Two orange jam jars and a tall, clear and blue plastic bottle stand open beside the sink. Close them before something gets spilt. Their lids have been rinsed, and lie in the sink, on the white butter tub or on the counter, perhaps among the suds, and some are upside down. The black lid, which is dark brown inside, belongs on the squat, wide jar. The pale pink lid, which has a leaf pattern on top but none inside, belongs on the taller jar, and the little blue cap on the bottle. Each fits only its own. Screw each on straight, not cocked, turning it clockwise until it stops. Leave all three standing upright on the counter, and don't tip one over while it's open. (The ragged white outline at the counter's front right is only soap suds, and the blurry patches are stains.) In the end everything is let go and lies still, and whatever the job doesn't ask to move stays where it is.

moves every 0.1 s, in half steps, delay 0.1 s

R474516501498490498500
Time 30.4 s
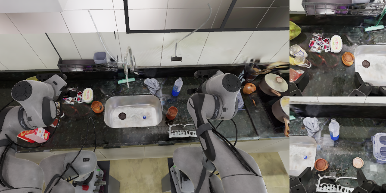C558 R574693372500588547600498504088e564649222 L390691366496586550600502506088e416650216

R448530499494482496500
R424544500492474494500
R432540500494476494500
R430542502494474494500
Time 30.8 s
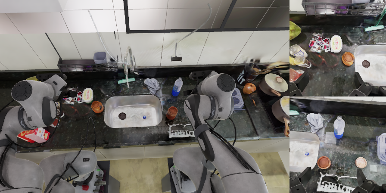C558 R566698372498590543599496513088e567648223 L390691366496586550600502506088e416650216

R426544504496472494500
R418548505496468494500
R430540506498474496500
R427540508498472496500
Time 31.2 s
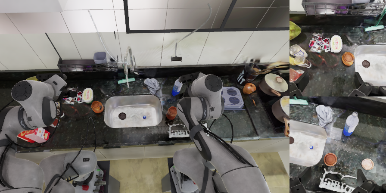C558 R557704371497592540597493524088e571646225 L390691366496586550600502506088e416650216

R425542508496472496500
R417546507496468494500
R429540508496474496500
R427542508496472496500
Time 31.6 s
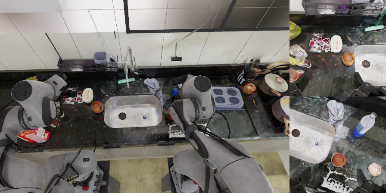C558 R547710371495593537593491536088e575643229 L390691366496586550600502506088e416650216

R423544508496472496500
R415548507496468496500
R427540508496474496500
R427542508496474496500
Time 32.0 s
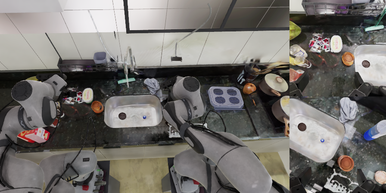C558 R535717371493594532586489550088e577637237 L390691366496586550600502506088e416650216

R423542508494472496500
R413544509494468496500
R425534510494474498500
R423536512494472498500
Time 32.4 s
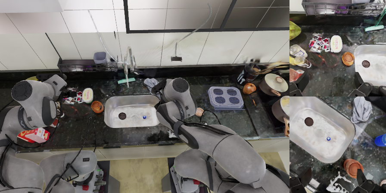C558 R526723371492595529580489559088e577632244 L390691366496586550600502506088e416650216

R419538513494472496500
R411542513494468496500
R423534512494474498500
R419538513494474498500
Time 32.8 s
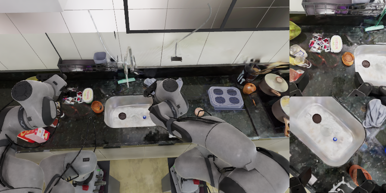C558 R516729370492597525571488570088e575627255 L390691366496586550600502506088e416650216

R417538513494472496500
R407544513492468496500
R421536512494474498500
R419540513492474498500
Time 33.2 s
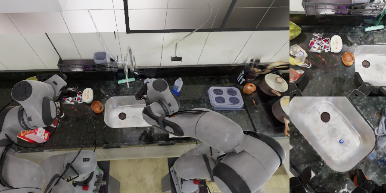C558 R506735370492598520561489579088e570623265 L390691366496586550600502506088e416650216

R417542513492472498500
R407544513492470496500
R419536511494474498500
R417540513494474498500
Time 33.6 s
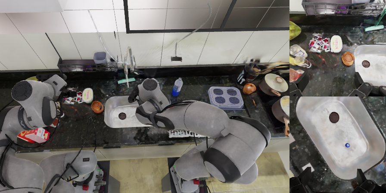C558 R496742370493599515550490586088e564621277 L390691366496586550600502506088e416650216

R415542513494472498500
R409546515494468496500
R423538514496474496500
R419540515496472496500
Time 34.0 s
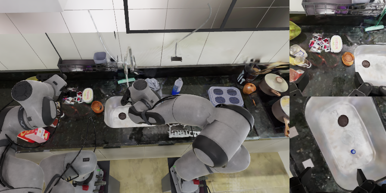C558 R483749370494599510537493593088e556622288 L390691366496586550600502506088e416650216

R417542515496470496500
R409546517494468496500
R423540516496474496500
R423544516494474496500
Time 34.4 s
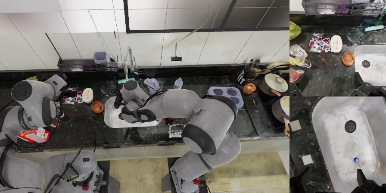C558 R474754370495600507526495596088e549623297 L390691366496586550600502506088e416650216

R423548518494472494500
R417552517492470494500
R431542514494474494500
R439552521494478494500
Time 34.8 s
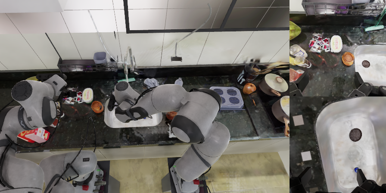C558 R464761371497600504514497599088e542628307 L390691366496586550600502506088e416650216

R446562529494480494500
R448572535494480494500
R458560532496484494500
R470566538496488496500
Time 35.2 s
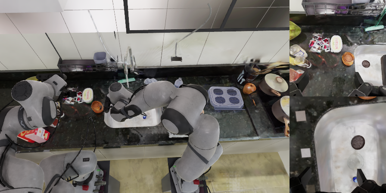C558 R456770373499600501505499600088e534634316 L390691366496586550600502506088e416650216

R479570545498490498500
R485576553500492498500
R487564549502494500500
R487568553
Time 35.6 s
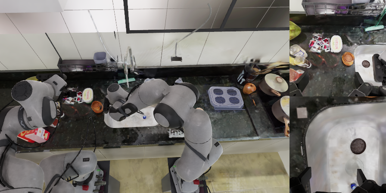C558 R454782378501600499502501600088e528641325 L390691366496586550600502506088e416650216

R487572555
R489580559
R489566553
R489572555
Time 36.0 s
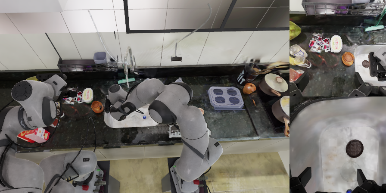C558 R454792384501600498502501600088e525649331 L390691366496586550600502506088e416650216

R487574557
R487578559
R489566553
R489562551
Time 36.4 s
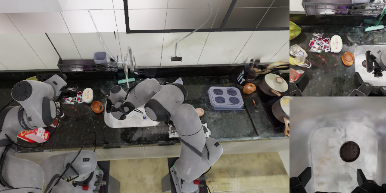C558 R454803389501600498502502600088e521657336 L390691366496586550600502506088e416650216

R489552547
R489544545
R490538541
R492532538
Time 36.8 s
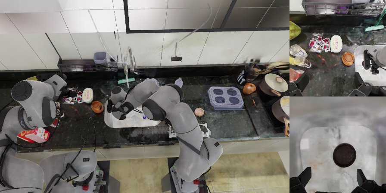C558 R453810393501600498501502600088e519663340 L390691366496586550600502506088e416650216

R492526534
R494522530
R494518528
R496518528
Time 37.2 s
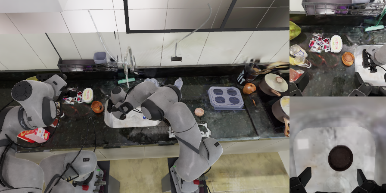C558 R452814395501600498501502600088e518668342 L390691366496586550600502506088e416650216

R496518528
R499514526
R499510522
R499504520
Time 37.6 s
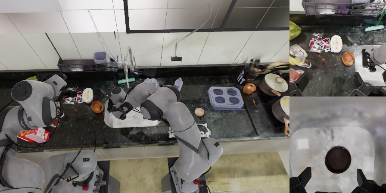C558 R452816397501600498501502600088e518670343 L390691366496586550600502506088e416650216

R497500518
R497498516
R499498516
R501500512
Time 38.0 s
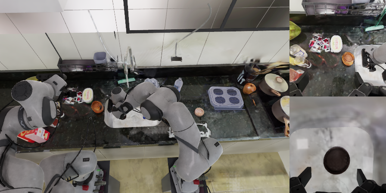C558 R452817398501600499501501600088e517671343 L390691366496586550600502506088e416650216

R502500508
R500502504
hold
hold
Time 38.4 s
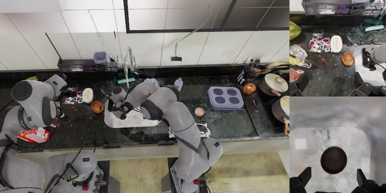C558 R452817399500600500500500600088e518671343 L390691366496586550600502506088e416650216

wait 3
R496520496
R494536492
R492548492
R492540494
R492536498
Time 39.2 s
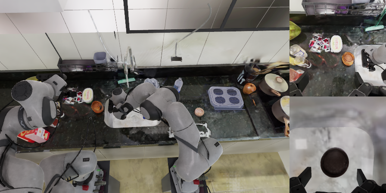C558 R452821398500600500499500600088e517673344 L390691366496586550600502506088e416650216

R494530502
R496526504
R496524504
R498522502
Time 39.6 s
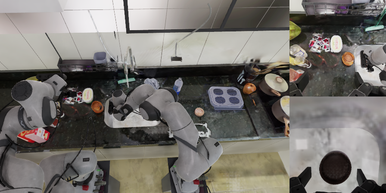C558 R451826397499600499499501600088e516677345 L390691366496586550600502506088e416650216

R498516502
R498516502
R498516502
R498514504
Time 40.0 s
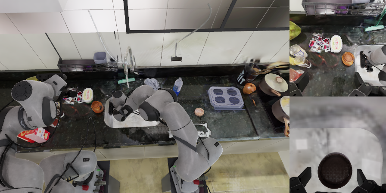C558 R451828397499600499499501600088e515679345 L390691366496586550600502506088e416650216

R500510502
R500506502
hold
hold
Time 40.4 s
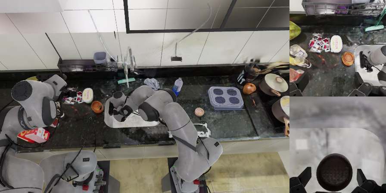C558 R451830397499600499499501600088e515681346 L390691366496586550600502506088e416650216

R500500502502502498460
R500500502500502498460
R500500500500502498460
R500500500500502498460
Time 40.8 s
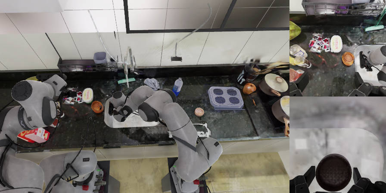C558 R451830398500600500498500600073e515681345 L390691366496586550600502506088e416650216

R502502498500502498460
R502502498498502498460
R502502498498502498460
R502502498
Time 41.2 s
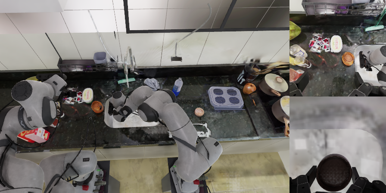C558 R451830398500600500499500600071e514681345 L390691366496586550600502506088e416650216

R504502496
R504502496
R502502496
R502502496
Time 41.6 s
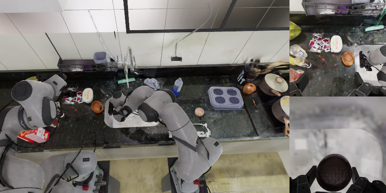C558 R451830398500600500500500600071e514681345 L390691366496586550600502506088e416650216

hold
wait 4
R507474486
R511446477
R516418467
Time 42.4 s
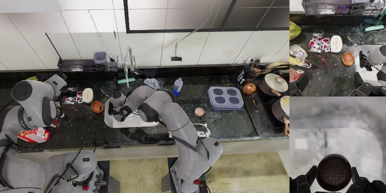C558 R451830398501600500500500600071e514680345 L390691366496586550600502506088e416650216

R516414467
R520394463 L518510503494502492500
R526386459500500504490 L536520508491504483500
R531378454 L551530511485508475500
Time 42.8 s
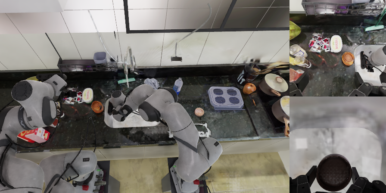C558 R452822395501600500500500600071e516673343 L390691366496587550600501506088e415649216

R530396458 L551526511485508475500
R536394458499500512490 L555526513483508473500
R543394456499500520490 L559522513484508471500
R549388457498500528490 L565520516482510467500
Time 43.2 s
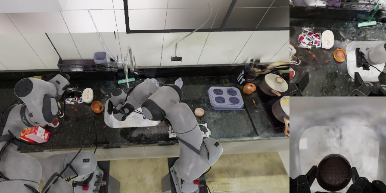C558 R454810391499600500500500600071e520662340 L397697368507589545600491503088e412646219

R544404466501498524490 L553512513485508473500
R550402467502496530490 L557516515484510471500
R550400467502496538490 L565520516480510467500
R546406467504494540490 L565520516480510467500
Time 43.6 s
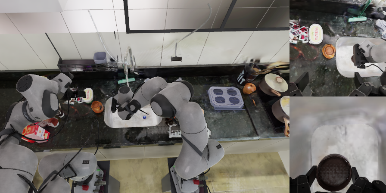C558 R458800387488599498501502600071e531652339 L404701369519590538598478501088e406641225

R558402469506494540490 L571524518480512465500
R564398472508494542490 L573526520478514463500
R558406473508496539490 L567522518480514467500
R563404476510496539490 L569522520480514465500
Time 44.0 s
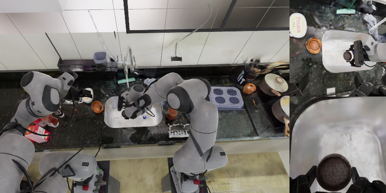C558 R463788383467594495500505600071e548645339 L414707371536589529593463500088e401635232

R563406476510496539490 L573524522480514463500
R557418479510496535490 L565518520482512465500
R553418483510498539490 L569520520482512463500
R545416486510498545490 L575520522482512459500
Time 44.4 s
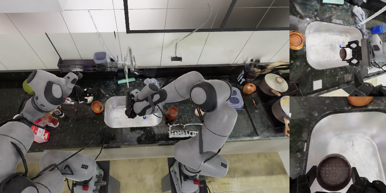C558 R470776379451587494498505600071e571642337 L423712373551584519585448500088e395630243

R531428490510498539490 L563512520486512465500
R526420493510500545490 L567512520488512461500
R520412495509500549490 L573512522488510457500
R512426497510500541490 L559504519492508465500
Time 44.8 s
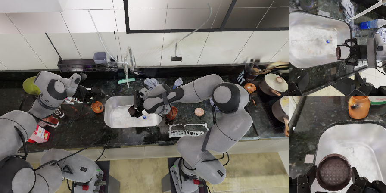C558 R476766377436577494497506600071e592646334 L433716374566574511574433501088e392626254

R514416499509500547490 L561506519494508462500
R512408501509500551490 L569504520494508456500
R508424498510498541490 L555498517496508464500
R508414500510498545490 L557502519498506462500
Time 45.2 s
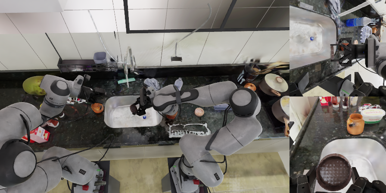C558 R478756378422562495498505600071e611657331 L442719375580560506560420503088e391624264

R508406500509498549490 L563498522500506456500
R506394504507498554490 L575496522503504448500
R508384506507500560490 L577500522503504446500
R508384508509500561490 L573504524503502450500
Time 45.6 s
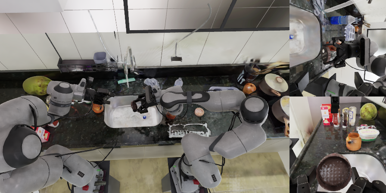C558 R478745378411544495497505600071e626672326 L452719376591540505540408503088e392623275

R508392508509500555490 L563504526504502456500
R506406506509502549490 L551504525504502464500
R506436504508502533490 L533502524505502476500
R506452504509502527490 L527500522505502480500
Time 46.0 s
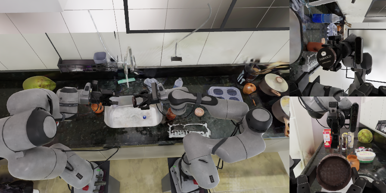C558 R479731380402521495496505600071e635690321 L461720377598519504519402502088e399622289

R506462502509500521490 L523494519505502480500
R508468502509500519490 L523492517503500480500
R512474505509502515490 L521494515503500484500
R514478505509502515490e509520482 L521496515503500486500
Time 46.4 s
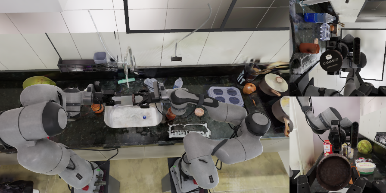C558 R478724380401509495496505600071e637700319 L465720378599510504510401502088e405623297

R514480505509502513490e509512482 L519494513505500486500
R514482505509502513490 L519494513505500486500
R514482505509502511490 L521494511505502486500
R514486503508502506490 L517494511503502490500
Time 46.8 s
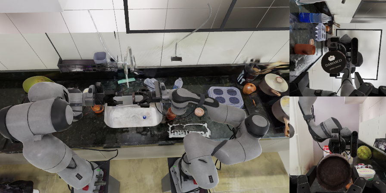C558 R478721380400503495495504600071e638704318 L467721379600504505504400501088e408624301

R512492503508502504490 L513496511502502494500
R512496501508502502490 L509494511
R512500501508502500490 L509492511
R512502501508502500490 L510490509
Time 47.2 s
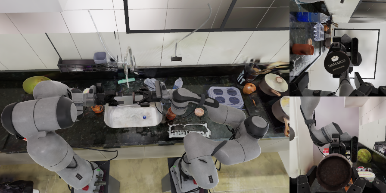C558 R478720380400500495495504600071e638706318 L468721379600502504502400502088e410625304

R512504501508502498490 L510490509
R512504501506502498490e505480490 L508492506
R508504498 L506496504
R504504496
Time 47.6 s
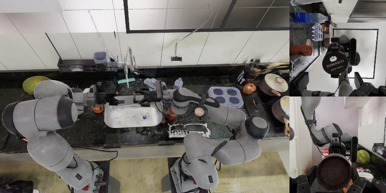C558 R479719381400499496496502600071e638706317 L468720380600501504500400500088e411625305

R502504494
R500504492
R498502494
hold
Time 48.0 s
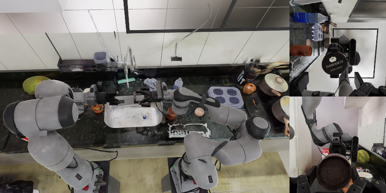C558 R480720381400499496496501600071e638705317 L469720380600500504500400500088e411626305

hold
hold
hold
hold
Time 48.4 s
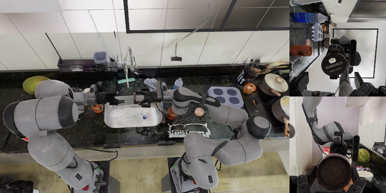C558 R480720380400501496496500600071e638703317 L469720380600500504500400500088e411626305

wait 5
L524498499
L546498501
L560500499
L552504499
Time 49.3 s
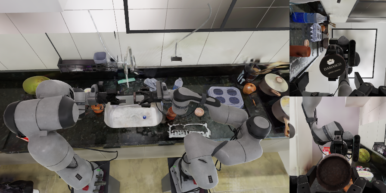C558 R480720380400501496496500600071e638703317 L472719381600499504499400500088e412626305

L544506498
L536506500
L530506502
L528506502
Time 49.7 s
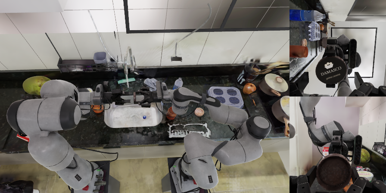C558 R480720380400501496496501600071e638703317 L479719380600498503498400500088e414626305

L524506501
L522506501
L522506501
L522506501
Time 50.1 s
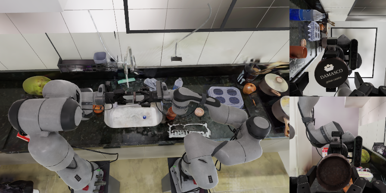C558 R480720380400500496496501600071e638704317 L483719380600498503498400500088e414626305

L518506501
L512506501
L506506502
L504504502
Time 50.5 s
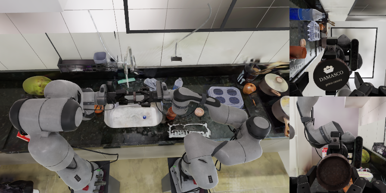C558 R480720381400500496496501600071e638704317 L484719380600498503498400500088e415626305

L502504502
L504502500
hold
hold
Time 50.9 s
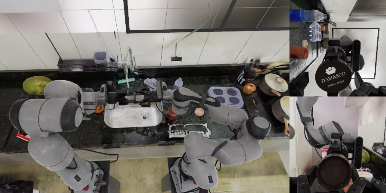C558 R480720381400500496496501600071e638704317 L485720381600500503500400499088e415626304

hold
hold
hold
hold
